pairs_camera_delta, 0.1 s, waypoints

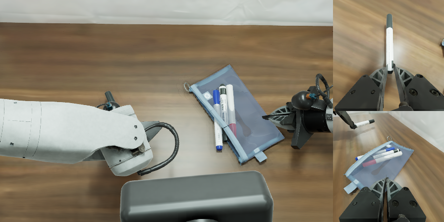R 233 15 1017, -66 3 75, 39 -84 38, 0. L -85 65 985, -4 7 100, 90 -43 7, 16. Camera 966, 0 -41 -91

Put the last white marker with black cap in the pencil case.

R: position x=-1 y=+0 z=-1 rotation rx=-0.2 ry=-0.2 rz=-0.4 | L: position x=+146 y=+74 z=-26 rotation rx=+3.0 ry=+16.9 rz=+12.4 grip=-16
